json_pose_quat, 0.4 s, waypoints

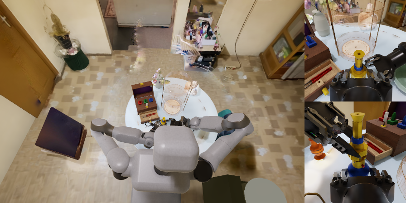R 394 -32 33, 14 82 -56, 99 -17 0, 58. L 394 -31 106, 70 -34 -63, -43 -90 1, 43. Camera -93 43 1331, 48 2 -88, 5 -100 0
{"right": {"position": [0.394, -0.032, 0.033], "rotation": [0.305, -0.675, -0.568, -0.358], "gripper": 0.058}, "left": {"position": [0.394, -0.031, 0.106], "rotation": [0.100, 0.881, -0.199, 0.417], "gripper": 0.043}}

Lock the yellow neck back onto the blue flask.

{"right": {"rotation": [0.304, -0.675, -0.568, -0.359], "gripper": 0.017}, "left": {"position": [0.396, -0.034, 0.107], "rotation": [0.100, 0.881, -0.199, 0.418], "gripper": 0.000}}
